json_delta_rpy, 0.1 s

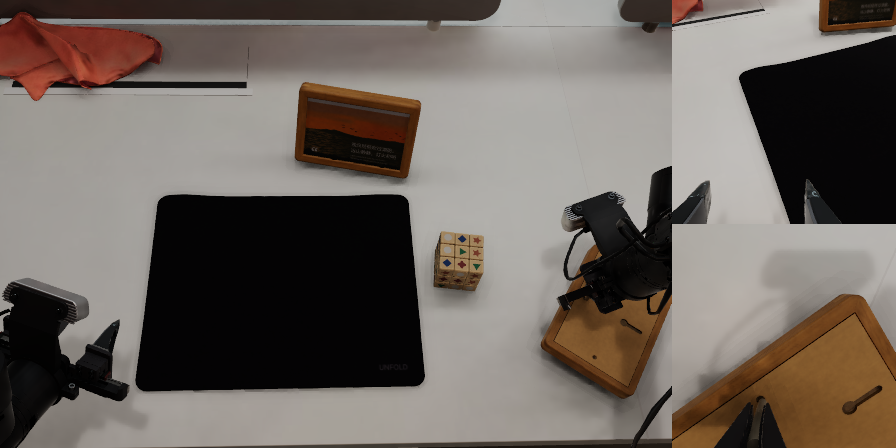R 358 -378 74, 23 9 -97, 35 -94 0, 6. L 297 221 134, 83 -30 -48, -34 -94 0, 51. Camera 3 -23 857, 50 -4 -87, -2 -100 3

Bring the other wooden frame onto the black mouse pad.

{"right": {"grip": 0.00}, "left": {"grip": 0.57}}
